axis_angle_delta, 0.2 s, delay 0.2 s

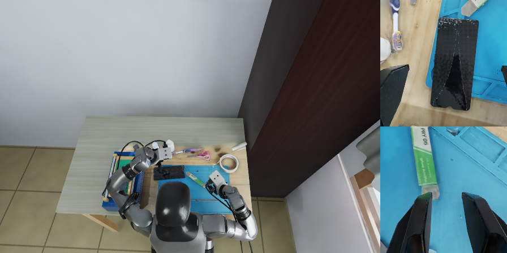R 222 -140 41, 51 53 -68, 69 -73 -4, 25. L 289 76 125, 13 -48 -87, -98 -19 -4, 81. Camera -157 -50 1129, 55 1 -84, 1 -100 0

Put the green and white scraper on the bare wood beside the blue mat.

right position: 0.9 2.7 0.2; rotation: 0.01 -0.23 0.97 5.8; gripper: 5.0
left position: 0.0 0.0 0.0; gripper: 8.2
